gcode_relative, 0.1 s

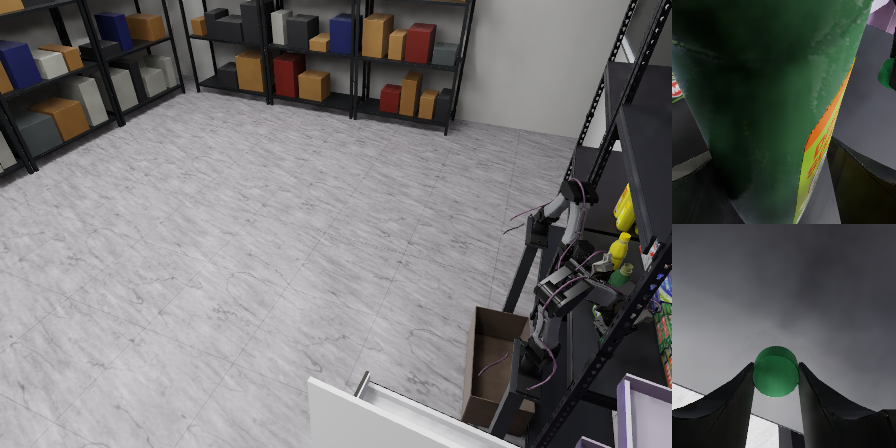R 226 -223 62, 47 20 -86, 47 -88 5, 31. L 236 -60 83, 70 -71 -4, -71 -70 -2, 65. Camera -277 -1420 1267, -31 73 -61, 92 39 0

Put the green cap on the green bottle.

T1 G91 G1 X-7.8 Y-7.2 Z8.7 A-0.1 B-0.4 C-0.5 S0.0
T2 G91 G1 X-0.6 Y-1.1 Z0.4 A0.6 B-0.7 C0.0 S24.6
